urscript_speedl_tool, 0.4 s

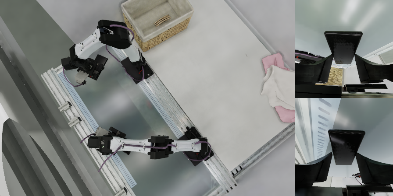R -160 1027 -97, -2 100 3, 47 -1 88, 75. L -314 1001 364, 4 100 1, -91 3 42, 74. Camera 1043, 0 99 16, 100 0 0

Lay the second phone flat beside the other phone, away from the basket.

speedl(in_tool([-0.002, -0.001, -0.001, -0.01, -0.01, -0.01]), a=5) # right
rq_move(147) # right
speedl(in_tool([0.001, 0.001, -0.001, 0.01, 0.01, 0.00]), a=5) # left
rq_move(151) # left
